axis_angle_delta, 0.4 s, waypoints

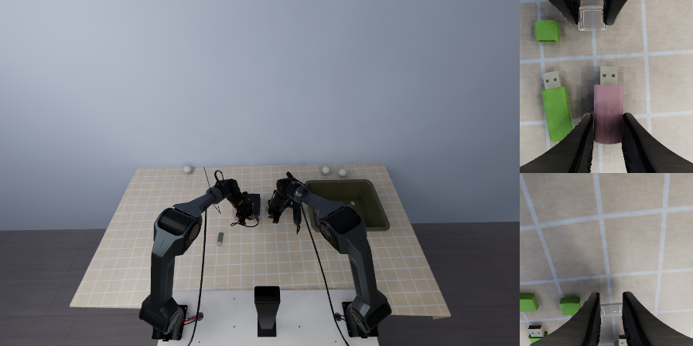R 373 -38 24, 1 24 -97, -100 6 0, 18. L 365 50 26, -2 -36 -93, -100 4 0, 19. Camera -70 9 866, 62 0 -78, -1 -100 -1

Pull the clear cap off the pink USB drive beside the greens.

right position: -0.5 0.1 -0.8; rotation: -0.84 0.36 0.41 1.2; gripper: 0.0
left position: 0.4 0.0 -1.1; rotation: 0.68 -0.52 0.52 1.1; gripper: 0.0
